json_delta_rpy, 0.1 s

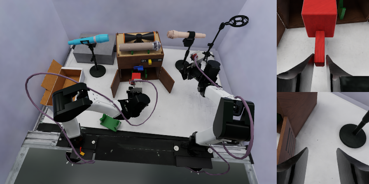R 420 -256 179, 84 48 -24, 52 -85 10, 46. L 286 17 108, 97 3 -22, 4 -100 3, 16. Camera -188 -13 849, 53 2 -85, 7 -100 2

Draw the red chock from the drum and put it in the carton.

{"left": {"position": {"x": -7.1, "y": 16.4, "z": 16.0}, "rotation": {"roll": -0.5, "pitch": 1.5, "yaw": -1.8}, "grip": 0.00}}
